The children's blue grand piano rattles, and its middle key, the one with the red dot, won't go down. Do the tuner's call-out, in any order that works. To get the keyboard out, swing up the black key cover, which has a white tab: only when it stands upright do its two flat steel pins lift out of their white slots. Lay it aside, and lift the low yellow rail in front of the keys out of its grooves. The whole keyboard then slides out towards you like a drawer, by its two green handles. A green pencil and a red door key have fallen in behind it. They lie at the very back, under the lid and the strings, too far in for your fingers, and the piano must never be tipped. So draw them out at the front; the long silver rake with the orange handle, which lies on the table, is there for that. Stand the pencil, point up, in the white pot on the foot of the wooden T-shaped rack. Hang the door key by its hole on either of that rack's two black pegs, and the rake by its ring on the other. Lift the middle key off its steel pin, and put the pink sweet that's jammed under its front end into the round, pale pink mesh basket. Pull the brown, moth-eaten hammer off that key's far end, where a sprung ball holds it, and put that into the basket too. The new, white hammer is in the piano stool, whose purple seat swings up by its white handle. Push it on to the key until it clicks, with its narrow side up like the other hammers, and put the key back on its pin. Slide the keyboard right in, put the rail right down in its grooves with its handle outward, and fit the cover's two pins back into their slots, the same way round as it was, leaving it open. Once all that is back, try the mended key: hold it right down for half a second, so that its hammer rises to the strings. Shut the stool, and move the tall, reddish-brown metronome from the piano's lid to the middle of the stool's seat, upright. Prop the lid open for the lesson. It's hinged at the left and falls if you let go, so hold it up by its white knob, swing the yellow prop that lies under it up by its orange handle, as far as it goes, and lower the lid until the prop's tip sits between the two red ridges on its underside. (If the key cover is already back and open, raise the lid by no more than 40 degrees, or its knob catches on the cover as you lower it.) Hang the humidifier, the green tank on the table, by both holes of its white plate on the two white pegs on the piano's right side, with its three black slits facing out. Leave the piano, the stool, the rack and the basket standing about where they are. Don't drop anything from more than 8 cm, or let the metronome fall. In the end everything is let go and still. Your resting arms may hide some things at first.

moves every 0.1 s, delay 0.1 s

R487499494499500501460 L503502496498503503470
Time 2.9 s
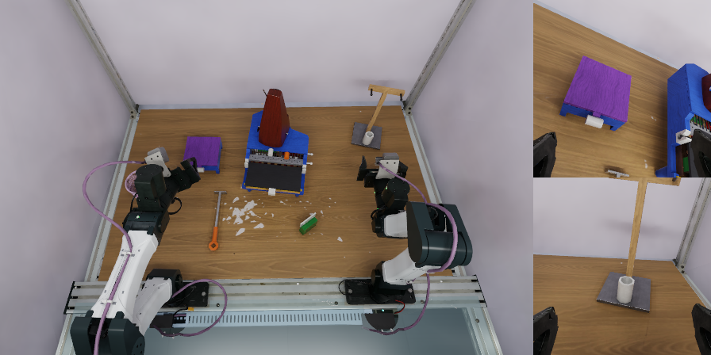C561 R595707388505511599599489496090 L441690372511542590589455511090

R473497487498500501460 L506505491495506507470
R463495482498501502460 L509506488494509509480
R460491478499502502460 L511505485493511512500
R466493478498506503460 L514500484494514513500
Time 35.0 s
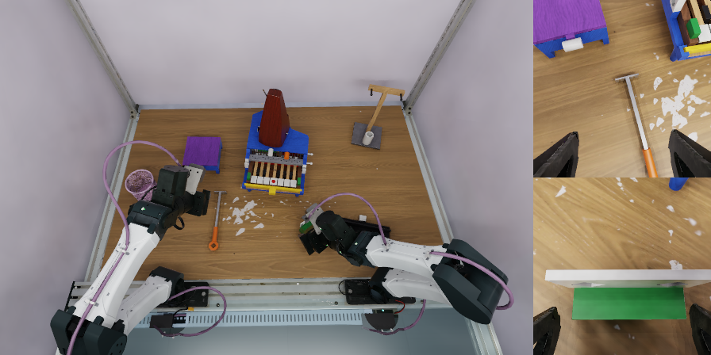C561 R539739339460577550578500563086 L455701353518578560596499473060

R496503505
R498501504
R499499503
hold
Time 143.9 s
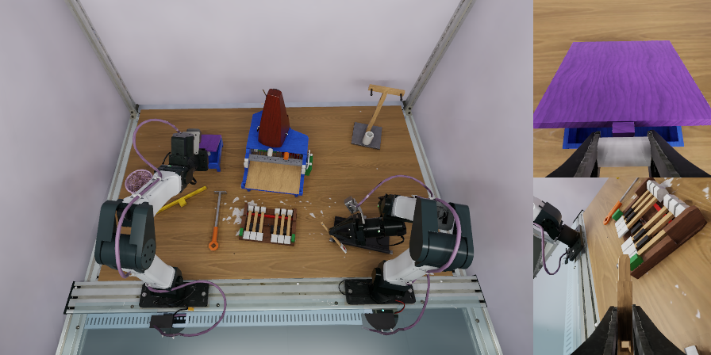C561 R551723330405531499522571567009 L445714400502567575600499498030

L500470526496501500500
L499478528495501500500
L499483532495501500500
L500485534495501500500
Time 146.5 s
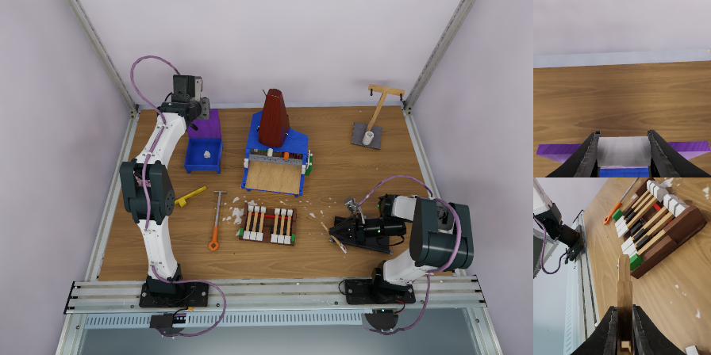C561 R551723330405531499522571567009 L446698435501569573600499499030

hold
hold
hold
hold
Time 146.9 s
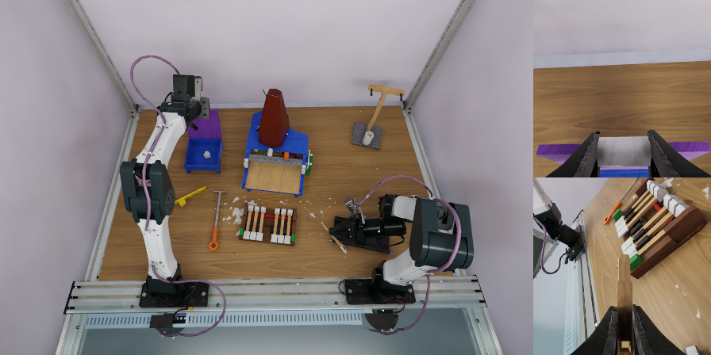C561 R551723330405531499522571567009 L446698435502569573600499498030

L500499500500500500524
L500499500500500501524
L499500500500500501518
L499503499
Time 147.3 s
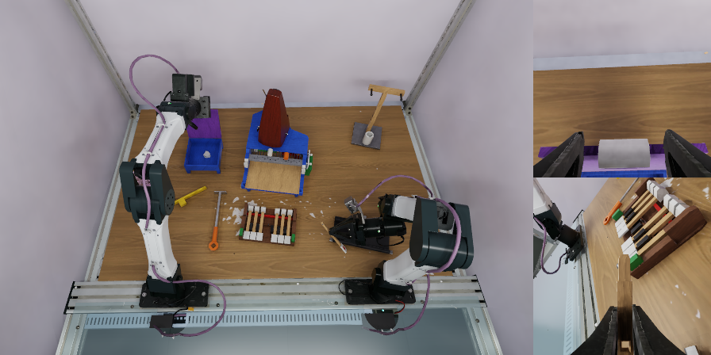C561 R551723330405531499522571567009 L446697436502568573600499498053

L500504499
L500504499
L500504499
L500504499
L499504499
L500504499
L500504499
L500504499
L500503499
L500502498
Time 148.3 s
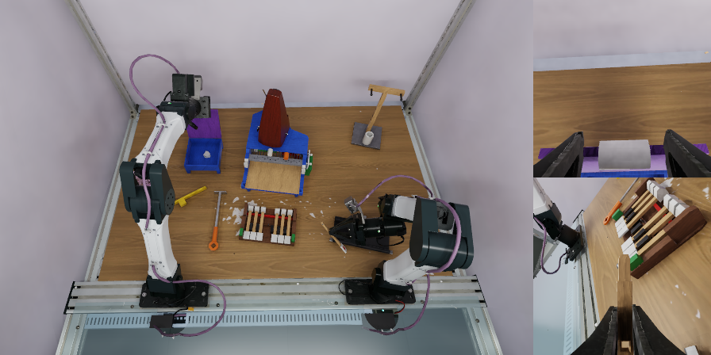C561 R551723330405531499522571567009 L446698436502568573600499497053

L500502498
L500502498
L500502498
L500502499
L500502498
L500502499
L500502499
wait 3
L499492491
L499484483
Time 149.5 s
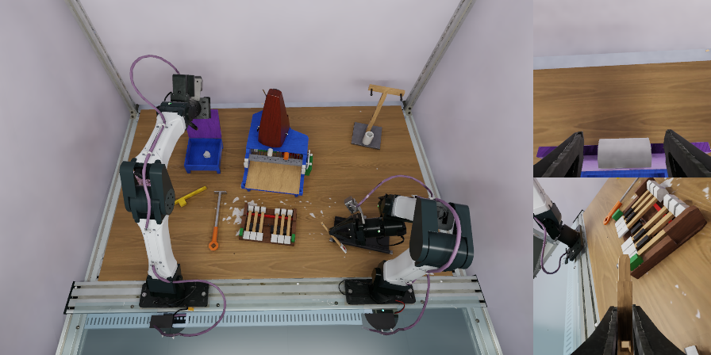C561 R551723330405531499522571567009 L446699436502569573600499498053

L499476475
L498466469
L498479468499500500495
L498496468496500499495
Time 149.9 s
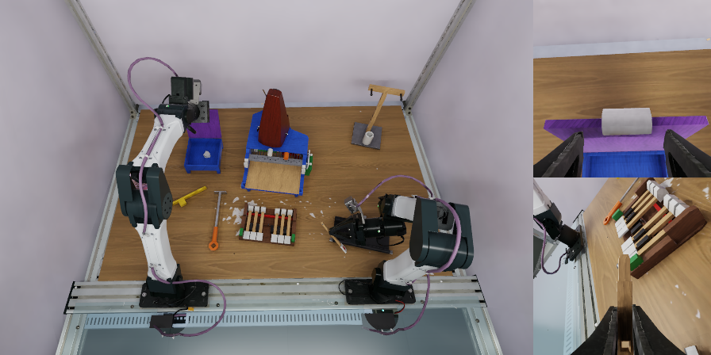C561 R551723330405531499522571567009 L445697430502571571600500498053

L499512471493500500492
L500524472491500500492
L500526472490500499492
L501520474492499499492
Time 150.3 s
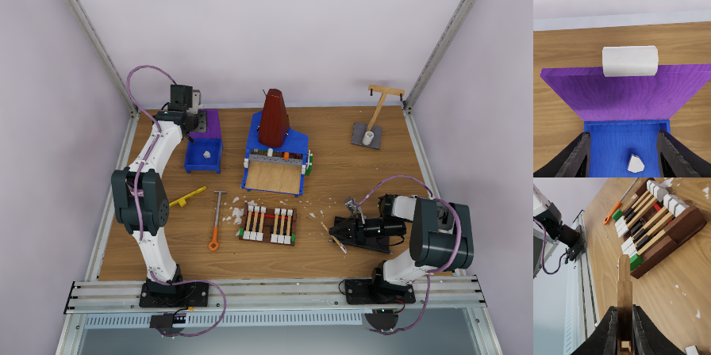C561 R551723330405531499522571567009 L445705421501577563600500498042

L501516474493499499493
L502513475494499499495
L502513476494499498500
L503505483497499498500
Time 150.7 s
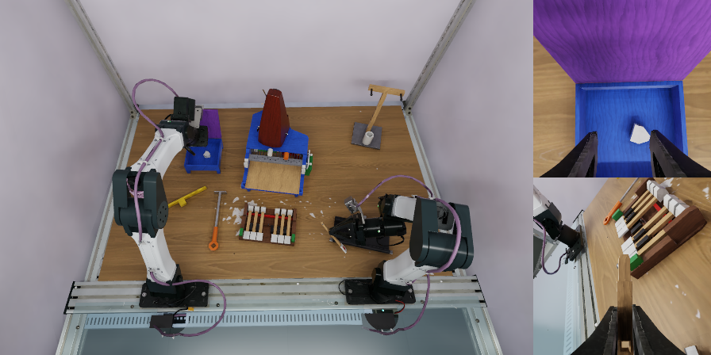C561 R551723330405531499522571567009 L444716412500584554600501498034

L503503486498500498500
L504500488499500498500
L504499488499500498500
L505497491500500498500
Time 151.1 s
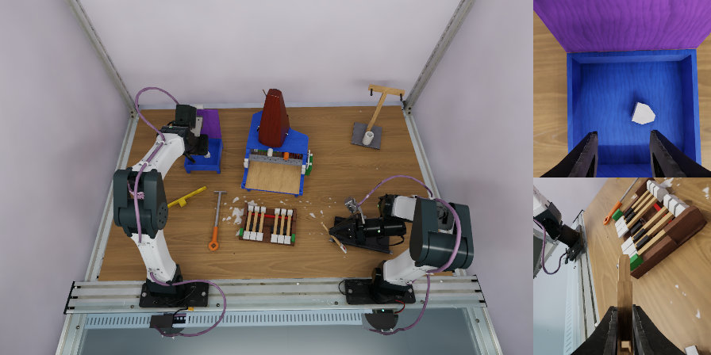C561 R551723330405531499522571567009 L444722407500588548600501498034

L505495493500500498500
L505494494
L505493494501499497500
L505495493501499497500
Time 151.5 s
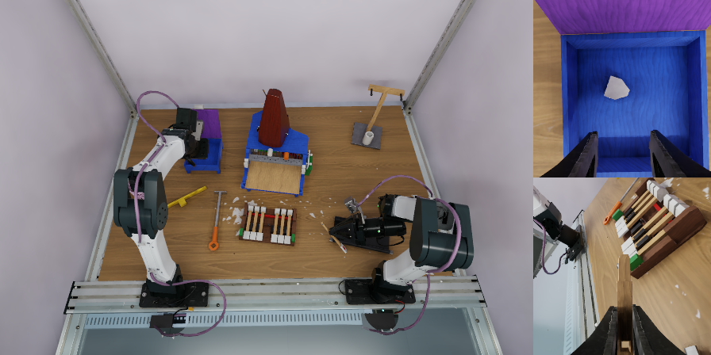C561 R551723330405531499522571567009 L443725405500589545600502498034

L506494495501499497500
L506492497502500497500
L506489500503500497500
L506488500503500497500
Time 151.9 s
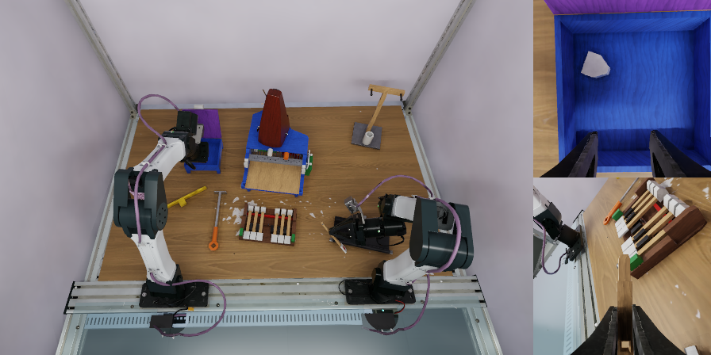C561 R551723330405531499522571567009 L443727403499591542600501498034

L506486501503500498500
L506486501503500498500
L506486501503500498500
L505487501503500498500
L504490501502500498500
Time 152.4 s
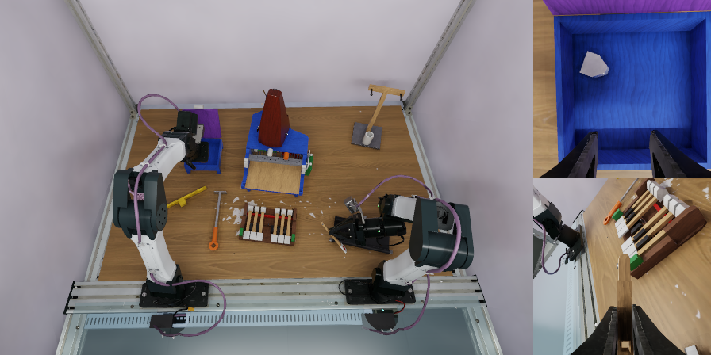C561 R551723330405531499522571567009 L444726403500590543600501498034

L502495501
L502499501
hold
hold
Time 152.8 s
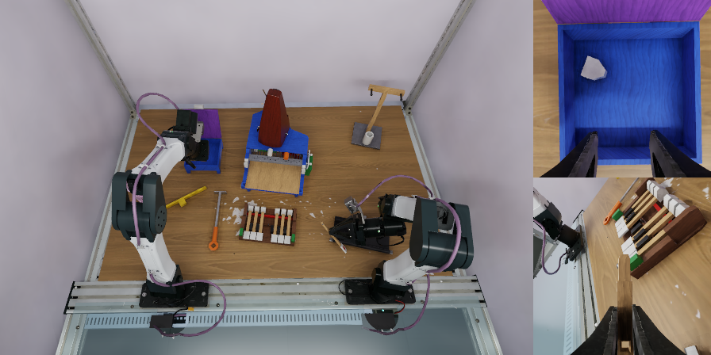C561 R551723330405531499522571567009 L444724403501589545600500498034

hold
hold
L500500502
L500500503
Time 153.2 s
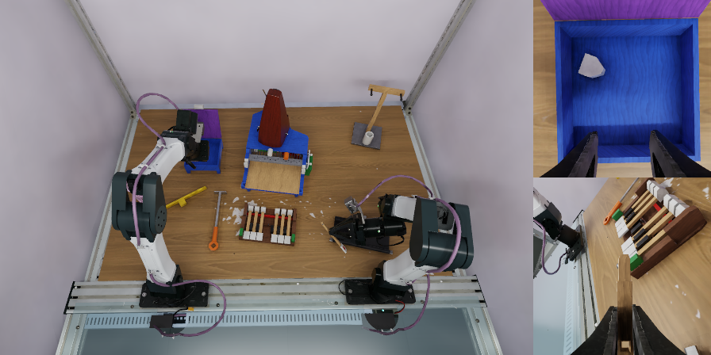C561 R551723330405531499522571567009 L445724402501590544600500498034

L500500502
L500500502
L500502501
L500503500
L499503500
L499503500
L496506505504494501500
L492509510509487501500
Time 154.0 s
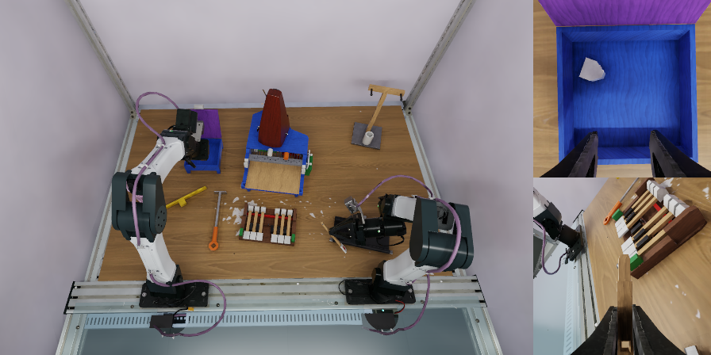C561 R551723330405531499522571567009 L445723403501589545600499498034

L489511515514482501500
L486515516516479502500
L484514518516479503500
L484510520516481503500
